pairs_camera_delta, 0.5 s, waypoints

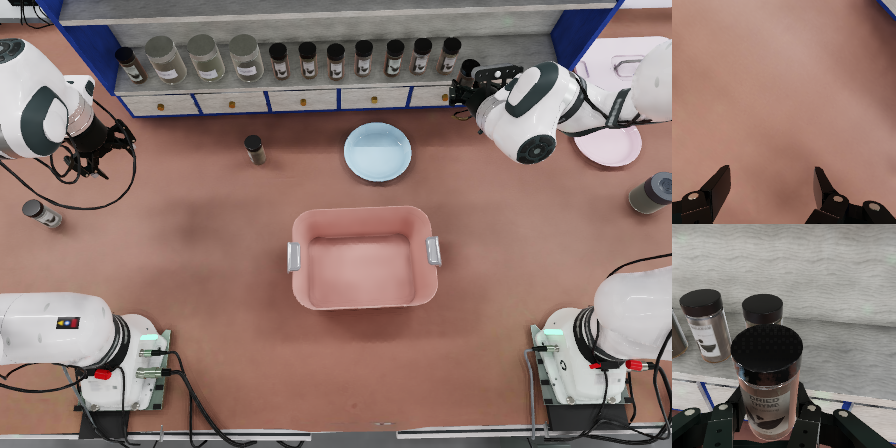R 318 -349 1051, -15 -61 77, 98 -17 6, 43. L -497 -135 965, 3 36 93, 72 -66 23, 72. Camera 1045, -1 -35 -94

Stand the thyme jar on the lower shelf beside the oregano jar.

R: position x=+47 y=-43 z=+11 rotation rx=+0.7 ry=+0.5 rz=+0.3 grip=-40 | L: position x=-82 y=+22 z=+2 rotation rx=+0.8 ry=-2.0 rz=-1.7 grip=-1
